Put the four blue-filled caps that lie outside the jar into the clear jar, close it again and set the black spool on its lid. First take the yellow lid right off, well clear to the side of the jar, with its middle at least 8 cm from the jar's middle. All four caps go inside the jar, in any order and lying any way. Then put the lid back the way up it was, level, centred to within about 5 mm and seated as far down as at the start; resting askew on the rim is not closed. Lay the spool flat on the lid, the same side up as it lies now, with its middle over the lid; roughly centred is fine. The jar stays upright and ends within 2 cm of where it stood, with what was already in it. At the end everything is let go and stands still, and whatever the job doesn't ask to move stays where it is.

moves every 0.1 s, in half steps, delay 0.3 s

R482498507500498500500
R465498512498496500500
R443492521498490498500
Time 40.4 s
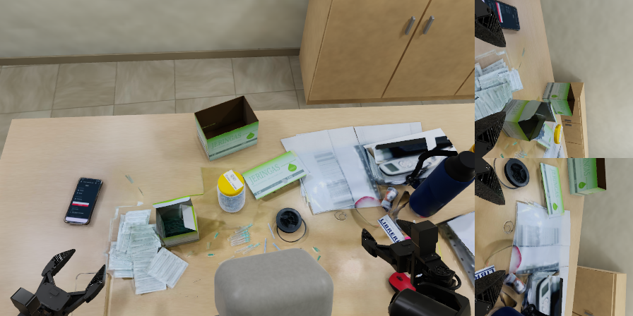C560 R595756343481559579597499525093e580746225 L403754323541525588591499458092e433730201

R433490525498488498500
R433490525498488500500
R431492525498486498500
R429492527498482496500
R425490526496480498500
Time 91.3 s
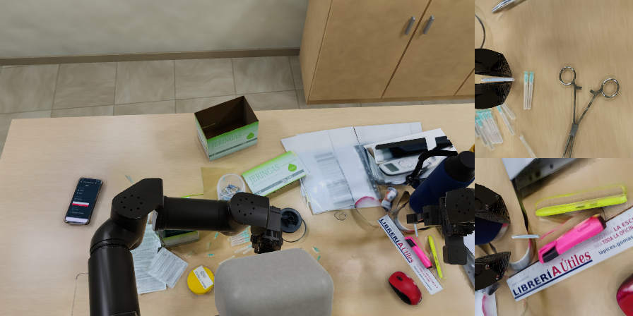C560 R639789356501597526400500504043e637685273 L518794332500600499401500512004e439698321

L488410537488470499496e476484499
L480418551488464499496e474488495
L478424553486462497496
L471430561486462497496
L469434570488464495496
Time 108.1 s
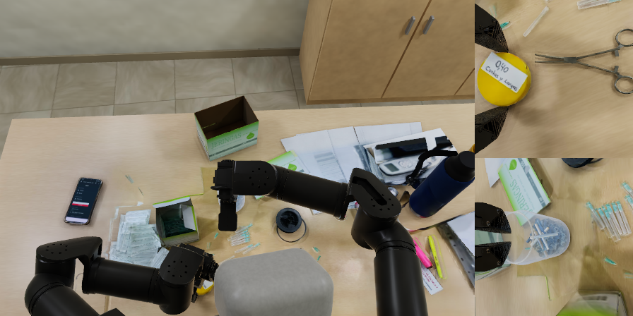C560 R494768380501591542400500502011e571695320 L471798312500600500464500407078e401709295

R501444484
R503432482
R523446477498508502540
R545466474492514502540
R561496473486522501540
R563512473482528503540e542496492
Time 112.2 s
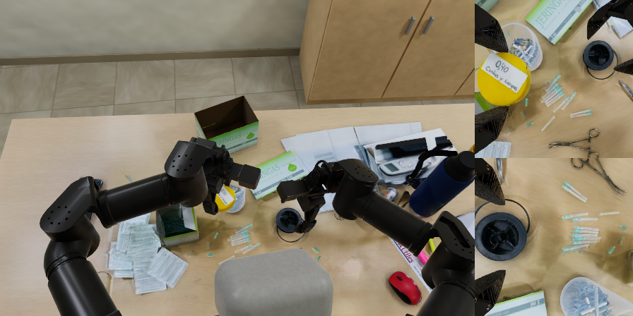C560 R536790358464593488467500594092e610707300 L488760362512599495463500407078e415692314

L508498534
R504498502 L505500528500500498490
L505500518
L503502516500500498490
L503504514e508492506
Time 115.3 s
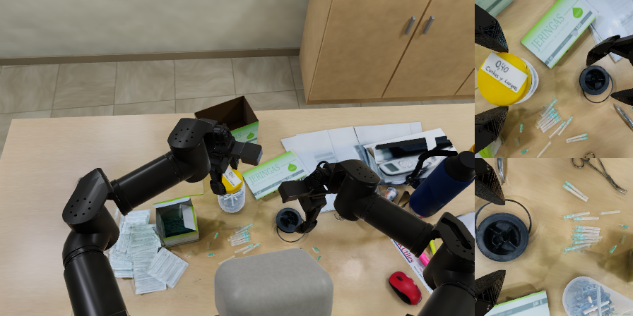C560 R537790358464593488468499595092e611708299 L493764376520598492464500407078e425693318

L502508496503500512490
L502506498505502512490
L500504498507502514490
L500506498505500514490
L504506498505502514490
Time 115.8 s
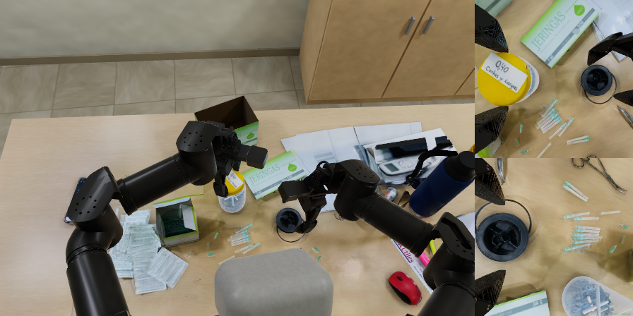C560 R537790358464593488468499595092e611708299 L494765376515599494464500407078e427693319

L500506500505500514490
L498506500507500514490
L498506500504502510490
L500506498
L498506500
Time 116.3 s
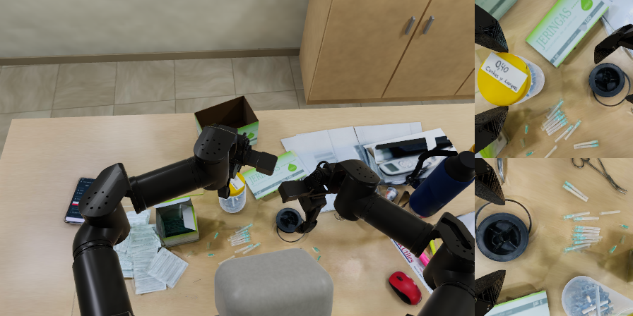C560 R537790358464593488468499595092e611708299 L494766376503600499464500407078e431691321

L498508500
L498508500
L500500500
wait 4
R500512500 L498500500500500500515
R500524498 L500500500500500500515
R500532496 L500482500500500500512
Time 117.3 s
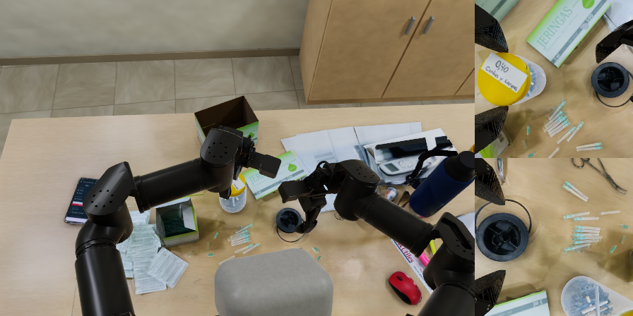C560 R537790358464593488468499595092e611708299 L495767376500600500463500407078e433691322

R500532494 L498464500500500500506
R500526496 L483450489
R498520498 L467446476
R498512498 L473462481
R498506498498500500477 L469476477
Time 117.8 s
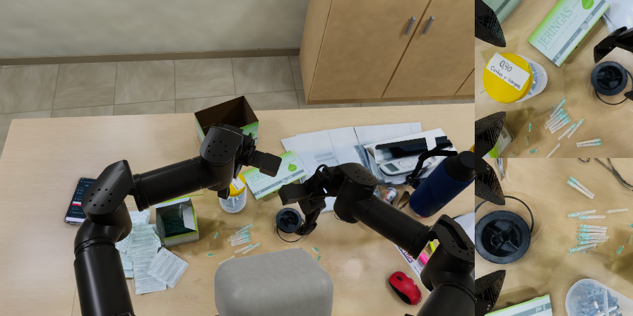C560 R538795358464593489468499595092e610709299 L494763375499600500463499407093e431689322

R498504498498500500477 L454482464e443476479
R498502498500500500481 L442480459e433472473
R498502498500498500489 L463486476
R498502498500498500489 L469492477
R500502498500500500489 L467494472
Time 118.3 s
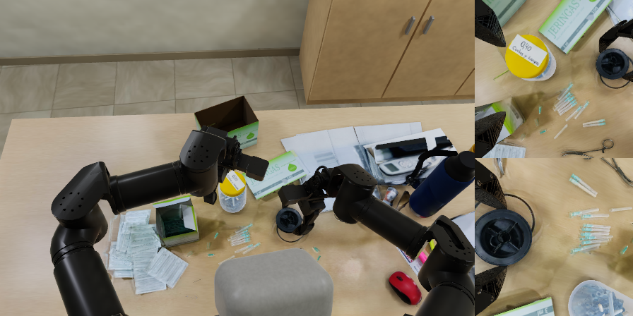C560 R538797358464593488468500595081e609710299 L484755368500600500463500407093e420684318

L463496474
L471496477
L477496483
L486496491e484484491
L488498493e488484493
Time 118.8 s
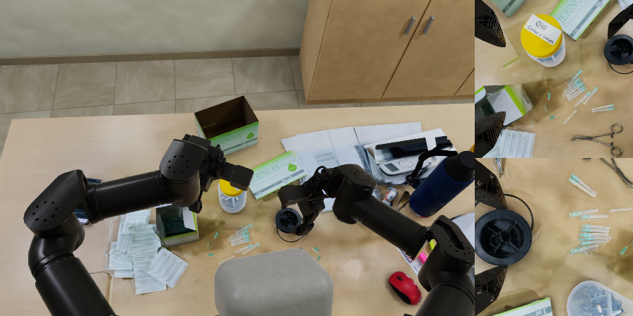C560 R537797358464593488468499595081e609710299 L476754361500600500463500407093e411681313

L486496493
L488500491
L490500492
L492498492
L492498492
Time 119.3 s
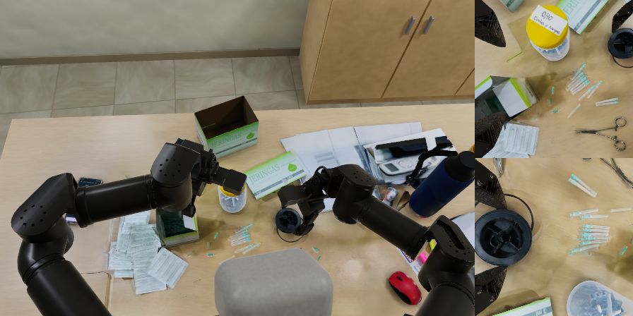C560 R537797358464593489468499595081e609710299 L472753358500600500463500407093e407679311

L492498494
L492500496
hold
hold
hold
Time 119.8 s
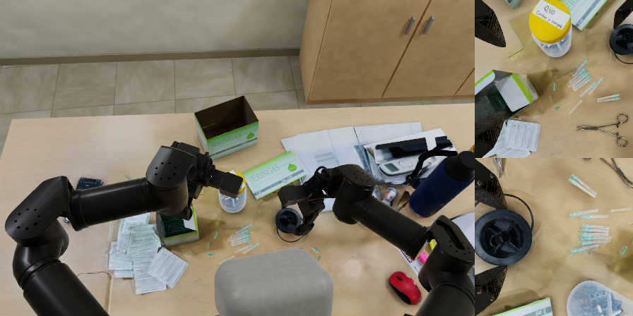C560 R537797358464593489468499595081e609710299 L470753356500600500463500407093e405679309

hold
R500482500
R500462500
R488424509
R479396517
R459386526
R447388531
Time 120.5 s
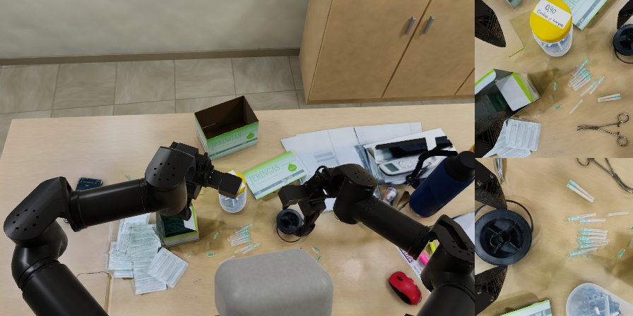C560 R538793356465593487468501595081e610709299 L470753356500600500463500407093e404679309

R426398536
R416408540e438486547
R422430536e436492541
R429446533
R443458529
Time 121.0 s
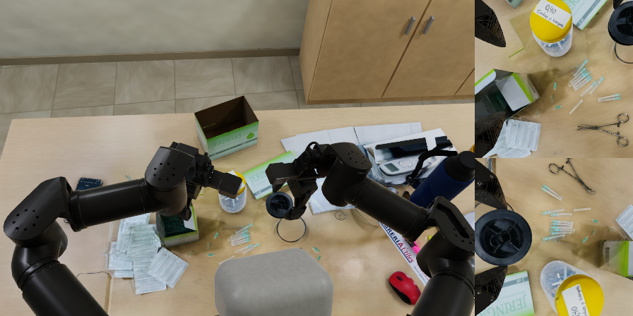C560 R526770361465593487468501595081e605702306 L470753356500600500463500407093e404679309

R443462529
R443468529
R447474525
R455480522
R461486520
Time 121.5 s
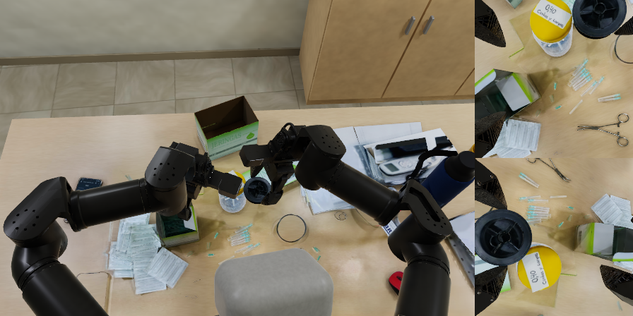C560 R510760368464593488468500595081e591699314 L470753356500600500463500407093e404679309

R461488518
R463490518
R463492518
R469498515
R473502513
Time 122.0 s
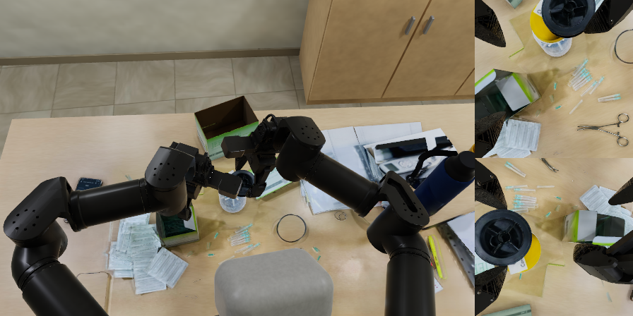C560 R500757372464593488468500595081e580697318 L470753356500600500463500407093e404679309

R482500511
R488502507
R492504506
R494506504
R494506502
